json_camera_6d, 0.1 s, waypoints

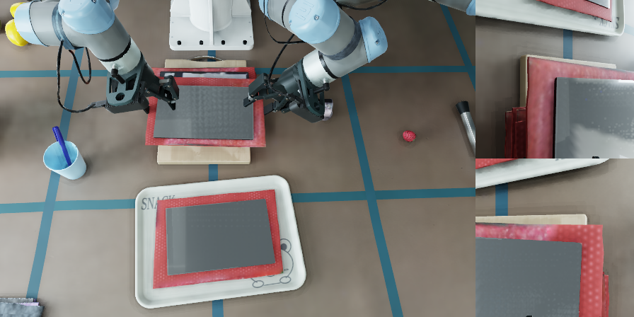R -192 -126 832, 21 40 89, -98 10 18, 66. L 44 -128 831, -67 31 67, -74 -27 -62, 61. Camera 799, 5 -41 -91
{"right": {"position": [-0.192, -0.126, 0.832], "rotation": [0.015, 0.911, -0.412, -0.978, 0.100, 0.184], "gripper": 0.066}, "left": {"position": [0.044, -0.128, 0.831], "rotation": [0.017, 0.911, -0.412, -0.738, -0.267, -0.620], "gripper": 0.061}}

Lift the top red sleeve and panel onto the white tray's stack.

{"right": {"position": [-0.182, -0.088, 0.809], "rotation": [0.000, 0.910, -0.415, -0.972, 0.097, 0.213], "gripper": 0.065}, "left": {"position": [0.048, -0.092, 0.815], "rotation": [0.000, 0.908, -0.419, -0.736, -0.283, -0.614], "gripper": 0.060}}
